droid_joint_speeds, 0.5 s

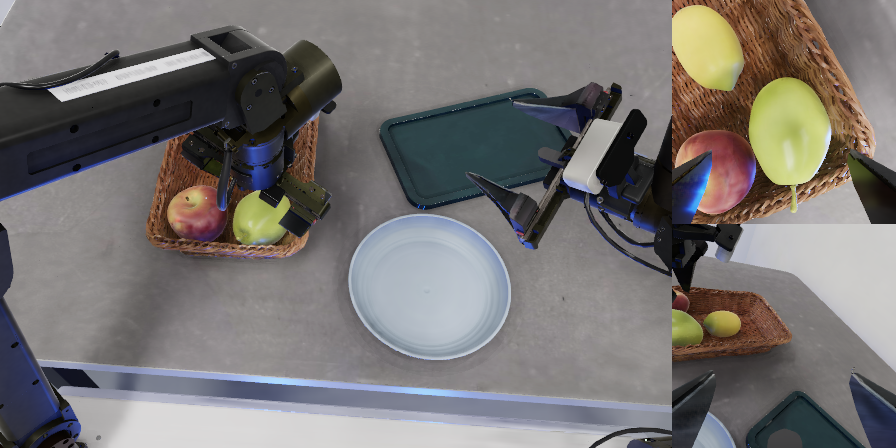R joints 9 60 35 8 -44 -36, 303 -137 220, 56 79 -25, 82 -47 34, 85. L joints -39 98 80 -63 -14 -9, 292 119 112, 23 10 -97, -47 -86 -20, 85. Camera -120 2 712, 54 3 -84, 8 -100 1

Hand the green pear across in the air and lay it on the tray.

[0.00, 0.01, 0.01, -0.01, -0.02, 0.00, 0.00, 0.09, 0.03, -0.19, 0.24, 0.14, 0.25, 0.11]
